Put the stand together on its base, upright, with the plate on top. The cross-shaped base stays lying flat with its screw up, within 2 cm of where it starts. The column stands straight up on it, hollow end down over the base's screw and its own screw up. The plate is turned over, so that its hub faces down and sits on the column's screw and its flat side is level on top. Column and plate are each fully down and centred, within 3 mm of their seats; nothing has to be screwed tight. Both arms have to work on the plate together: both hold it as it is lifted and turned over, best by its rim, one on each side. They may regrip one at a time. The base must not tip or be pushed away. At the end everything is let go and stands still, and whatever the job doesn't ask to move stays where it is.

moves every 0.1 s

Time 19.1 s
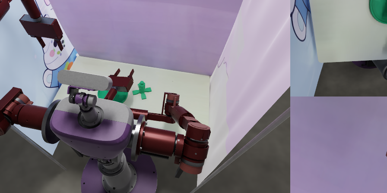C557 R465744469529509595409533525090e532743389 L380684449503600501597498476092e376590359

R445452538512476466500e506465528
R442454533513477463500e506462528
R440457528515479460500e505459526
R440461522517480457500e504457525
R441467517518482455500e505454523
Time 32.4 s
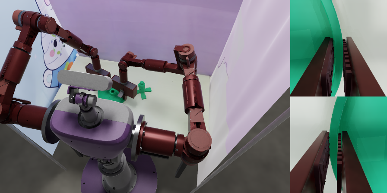C557 R464783436497600495414500551006e547675411 L422783460496600493414500550006e395629426

R500500500500500500495 L500500500500500500494
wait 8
R504482503504499498495 L503483501503499498494
R508465506507498496495 L507466503507498496494
R510467507511496494495 L508467503512498494494
R510473508515495492495 L507474503515497492494
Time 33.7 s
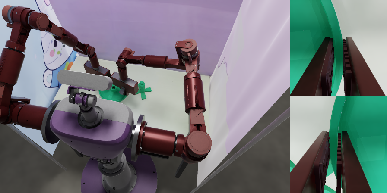C557 R468774438502600505413499550006e548666410 L425774460501600503412499548006e393620419

R510476508516495492495 L506477502515496492494
R510477508516495492495e494476494 L507478502516496492494
R511477508516495492495e495479494 L508478502516496492494
R511477508516495492495 L509478502516496492494
R512477509516495492495 L510478503517496493494
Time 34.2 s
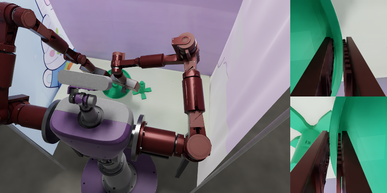C557 R473762442514593534409499542006e544652406 L428763460514594532408500540006e389609408

R513478510516495493495 L510479504517496493494
R513478510516495494495e497485494 L510480502516496494494
R514478510516495493495e499490495 L511480502516496494494
R515479510516495493495 L512481503516497495494
R514479510516495494495 L512481504516497495494
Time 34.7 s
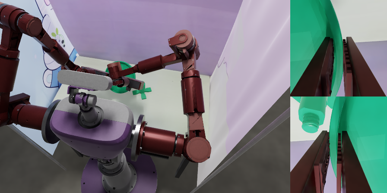C557 R481749448521574564405499532006e540642402 L435751462521575563405501532007e400607395

R515479511516495494495 L513481503516496496494
R515479511517496495495e501499499 L513482503516496496494
R515480511517495495495e504504503 L514482504517496496494e525513492
R516482510516495495495 L514481505517496496494e515514508
R516481511517495495495 L514483503516496496494
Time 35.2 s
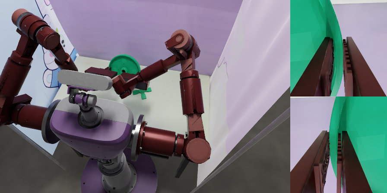C557 R490738454520547586403498524006e539639401 L443740465521549585403500524007e414613390

R516480511517495496495e501505503 L514481504517496496494
R515480511516495496495e507511506 L514484504516495497494e503526540
R516482512517496496495 L515483505517495498494e502531545
R518480513516496497495 L516484505515496497494
R519477513516495497495e513506504 L517479508515496497494
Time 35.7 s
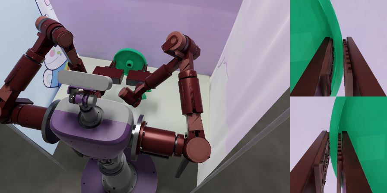C557 R498729460516520597401498516006e539640402 L450731468516522596401500517007e418626404

R512485508509498498495e514508504 L509488504508498499494e499516519
R504498502 L502498500e495505511
L499501500
hold
hold
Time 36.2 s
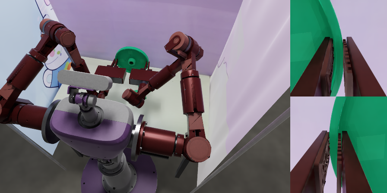C557 R501725462514512598401499514006e542642403 L453727469515514598401501515007e418630409

R500500500500500500540
R500500500500500500540
R500500500500500501532
R500500500500500500511
hold
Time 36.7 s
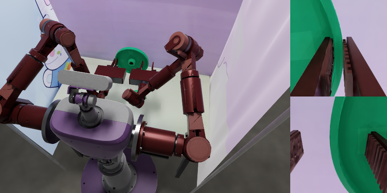C557 R501725462514512598401500514053e542642403 L453727469515514598401499515007e418630409

hold
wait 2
R500501500502492502500
R499503500504485504500
R500504499505484504500e525507502
R499504500505484504500e527510503
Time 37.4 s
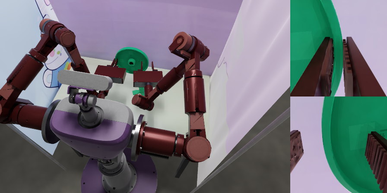C557 R499725462496506600400495497053e548642403 L453727469515514598401499515007e418630409

R498504500505484504500
R500505499505484503500
R499505499505483504500
R499504500505484504500e521509501
R498504499505483504500e521510501
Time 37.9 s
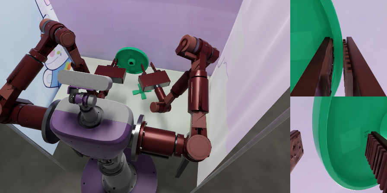C557 R498727462462495593408488462053e558646404 L453727470515514598401499515007e418630409

R500504500504484504500
R499504500504484504500
R497503500505483504500
R499504500506484503500
R499503500505484504500
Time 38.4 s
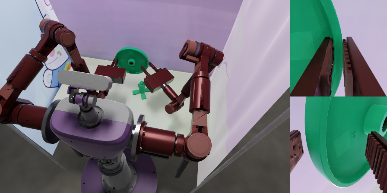C557 R497729462437483576426485435053e564653405 L453727470515514598401499515007e418630409

R497503499505483504500
R498503500505484504500
R498503500505485504500
R499503500505486503500
R499502500503490502500
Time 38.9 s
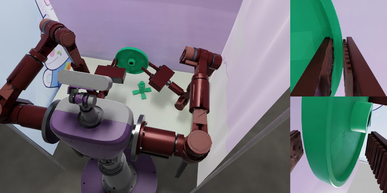C557 R496730463421472554447487416053e566662408 L453727470515514598401499515007e418630409

R499502500503490502500
R498502500503489503500
R498502500503489503500
R499501500503490503500
R498502500504489503500
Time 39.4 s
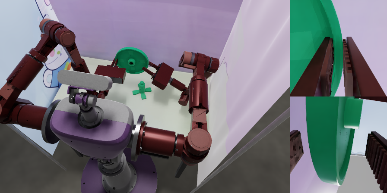C557 R496730463414465536465489407053e565670409 L453727470515514598401499515007e418630409

R498502500504489503500
R498502500503490502500
R498502500503490502500
R498501500503489503500
R499501500502493502500
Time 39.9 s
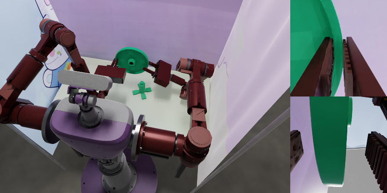C557 R495730464411459518484494402053e564680411 L453727470515514598401499515007e418630409

hold
hold
hold
hold
R500500499500500500460
R500500500500500500460
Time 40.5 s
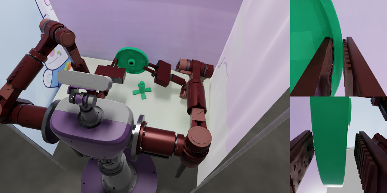C557 R495731463410459517485494401027e563681411 L453727470515514598401499515007e418630409

R500500500500500500466
R500500500500500500481
R500500500500500500483
R500501500500500500483
R500500500500500500483
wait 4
L500500500500499500540
L500500500500499500540
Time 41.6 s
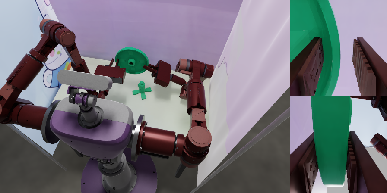C557 R495731463410459517485494401018e563681411 L452727470514514598401500514035e418630409

L500500500500500500531
L500499500500500500509
hold
hold
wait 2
L501499500499509500500
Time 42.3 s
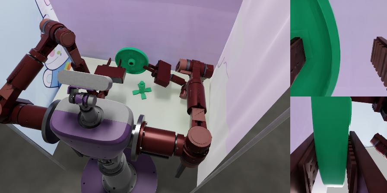C557 R495731463410459517485494401018e563681411 L453727470517514598401500517054e417629410

L502498500499517500500
L499497501500518501500e471493520
L501497501500518500500e467496525
L502499500499519500500
L501498500499519500500
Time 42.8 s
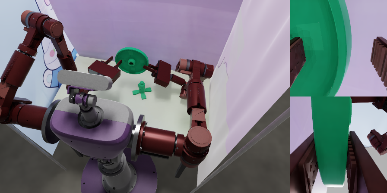C557 R495731463410459517485494401018e563681411 L455726470549515586413500550054e405625416

L501497501499518500500e470492513
L502497501500518501500e469494514
L502498500500519500500
L502498500499519500500
L503498500499519501500
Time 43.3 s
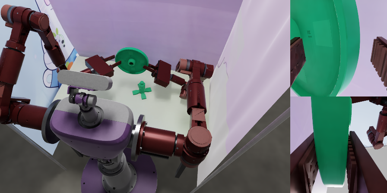C557 R495731463410459517485494401018e563681411 L456725469576517563436501577054e392622421

L503497499500519500500
L502498499500519500500
L501498501499519501500
L502498500499518501500
L502499499500519500500
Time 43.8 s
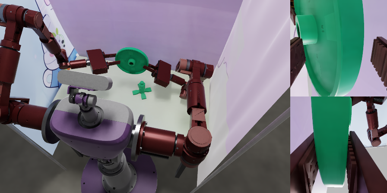C557 R495731463410459517485494401018e563681411 L457724469593518532467502594054e386622423

L501499500500517500500
L501500501500515501500
L502499501500512500500
L501500500499512500500
L501500499499513500500
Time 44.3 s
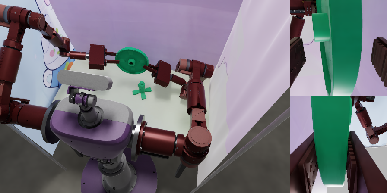C557 R495731463410459517485494401018e563681411 L458723469598518507493503600054e386626427

L501500500500512501500
L502500500500511501500
L502500500500512500500
L502500500499512500500
L501501501499507500500
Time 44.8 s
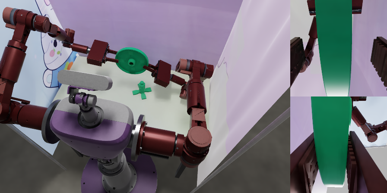C557 R495731463410459517485494401018e563681411 L459722470597518486513504599054e387632431

hold
hold
hold
hold
L500500500500500500460
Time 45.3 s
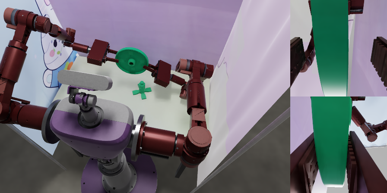C557 R495731463410459517485494401018e563681411 L459722470597518485515504599044e387633432

L500500500500500500460
L500500500500500500467
L500500500500500500481
L500500500501500500482
L500499500501500500482
L500500500501500500482
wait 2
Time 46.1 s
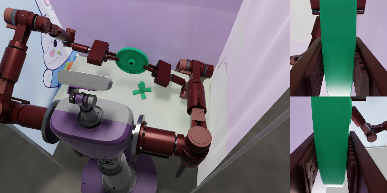C557 R495731463410459517484495401018e563681411 L459723470597518484515505599018e387633432

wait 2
R500496496507501497490 L500497496507502498490
R501491493514503495490 L500494493514503495490
R501493495509502497490 L500496495509502496490
R501493495509501497490 L501495495509502496490
R501490493514502495490 L501493493514503495490
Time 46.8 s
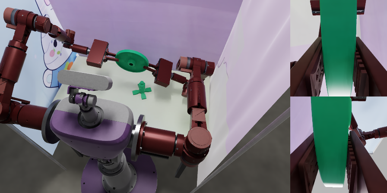C557 R495728461408462512481516403018e563676411 L459721467598515484519483597018e387633431

R501492495509502496490 L500496495509502497490
R501493495509502497490 L500496495508502497490
R501491492514503495490 L501494493514503495490
R501493494509502496490 L501495496509501496490
R501493495509501496490 L501495495509501496490
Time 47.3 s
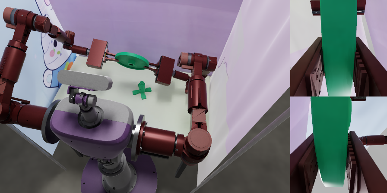C557 R496723457406468509479536409018e563667410 L459718464598511482520463591018e387632431

R500491493514502495490 L501494493514503495490
R500493495510502497490 L501495496509502497490
R501493494509502496490 L501495496509502497490
R501491491514503495490 L500494494514503495490
R501492494510502496490e505485495 L500495495509502496490
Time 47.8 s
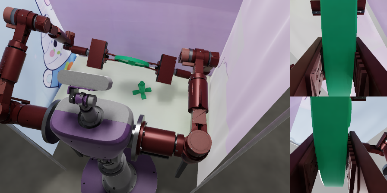C557 R496719454404474507479557421018e563659408 L459715461598507480521442579018e388632430

R501493495509502496490e505485495 L501495495508502496490
R501491492514503495490 L501494494513503495490
R500493494510501496490 L501495496509502497490
R500493494510502496490 L501495496510502496490e496497500
R501491491515503495490 L501493493515503495490e496497500
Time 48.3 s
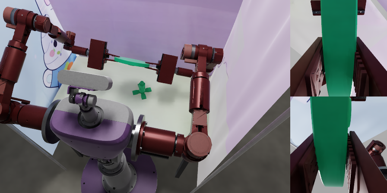C557 R497715450402480506481575436018e564650405 L460713458597505477519425563018e388631430

R501489490516503494490 L502492492516503494490
R501489490516503494490 L502491493516503494490
R501489489516503494490 L501492493516503494490
R500489489516504494490 L501492493516503494490
R500489490516503494490 L502491493516504494490
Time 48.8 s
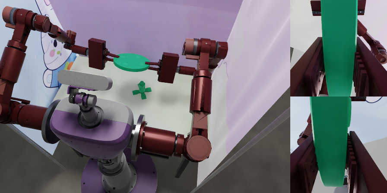C557 R497710444401489507488593464018e563637399 L460709454596502472512407535018e388630429

R501489490516503493490 L502491494516504494490
R501489489517503493490 L502491493516503494490
R500490488517503494490 L502491493516503494490
R500490489516504494490 L501490493516503495490
R500490489516504494490 L501490493516504494490
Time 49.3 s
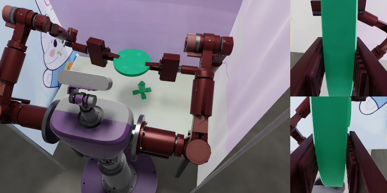C557 R497704438401498512498600496018e561625391 L461704450594501466502400504018e390628427

R500494494509502497490 L501494496508502497490
R500498499
hold
hold
hold
L500500500500500500540
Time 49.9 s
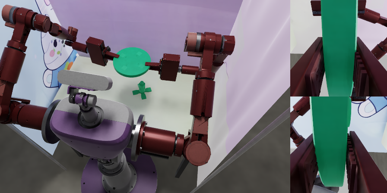C557 R497703437401500513500600500018e561622389 L461702450594501465500400499025e390627426

L501500500500500500540
L500500500499500500540
L500500500500500500535
L500500500500500500523
L500500500500500500505
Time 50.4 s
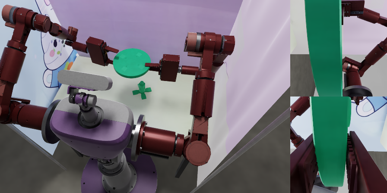C557 R497704437401501512500600500018e561622389 L461702450594501465500400498091e390627425

hold
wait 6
L486486505
L472472511
L467466513
L467466513
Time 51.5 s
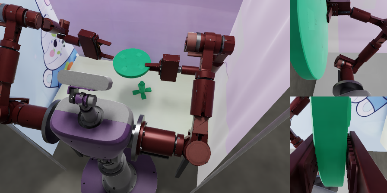C557 R497704437401500512500600500018e561622389 L451691454594501465500400498091e384622424

L482481508
L495494502
hold
hold
R499503501500501501490e499503503
R498513504500506504490e499514512
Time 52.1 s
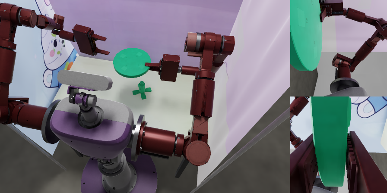C557 R497705438401499515499600501018e561625391 L447688456594501465500400497091e381619422

R497528508501512507490e498529522
R498544510500517508490e497543530
R502557509498522506490e496552532
R507567503497524502490e495557530
R511570496497523497490e494556525
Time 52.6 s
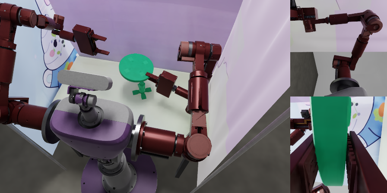C557 R498728442412490546491599504018e560645404 L447688456594501465500400497091e381619422

R512566490496520493490e494551519
R510554488495516493490e494541513
R507533491497509496490e496526507
R502513495499503499490e499511503
R500503498
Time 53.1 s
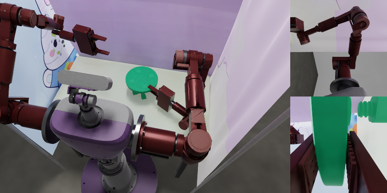C557 R503751437425500566500600500018e557664410 L447688456594501465500400497091e381619422

hold
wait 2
R501502502e497501501
R502506505e492505502
R502507504e491506503
R501504502e495503501
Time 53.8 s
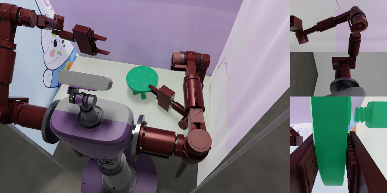C557 R503753439425500566500600500018e555665411 L447688456594501465500400497091e381619422

hold
hold
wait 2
R500502500e497501501
R500506499e495506502
R499506499e495507502
